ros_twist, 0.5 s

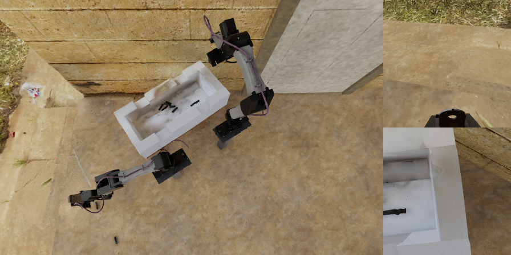R 270 -261 749, 45 -3 -89, -4 -100 1, 87. L 142 831 254, 21 94 -26, 97 -24 -10, 11. Camera -211 201 1585, 27 -17 -95, -54 -84 0

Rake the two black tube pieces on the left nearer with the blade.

right_twist: {linear: {x: 0.000, y: 0.000, z: 0.000}, angular: {x: 0.00, y: 0.00, z: 0.00}}
right_gripper: {position: 0.088}
left_twist: {linear: {x: 0.000, y: -0.001, z: -0.002}, angular: {x: 0.00, y: 0.00, z: 0.00}}
left_gripper: {position: 0.000}
